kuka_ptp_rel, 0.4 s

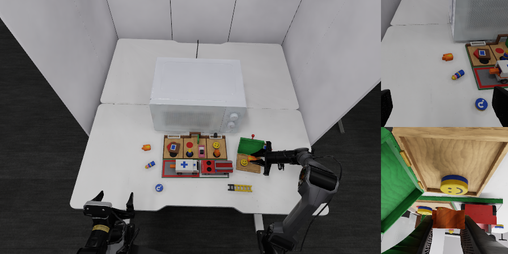R joints -23 112 -59 58 63 38, 353 -273 73, 21 72 -66, -97 20 -10, 28. L joints 2 1 -29 -6 61 7, 110 295 261, 89 -3 -46, -4 -100 0, 100. Camera -93 47 1073, 52 -1 -85, 2 -100 2

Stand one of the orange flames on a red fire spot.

R: PTP_REL {A1 22.69, A2 -4.42, A3 -5.57, A4 -15.60, A5 -15.44, A6 5.22}
R: GRIP(15.8)
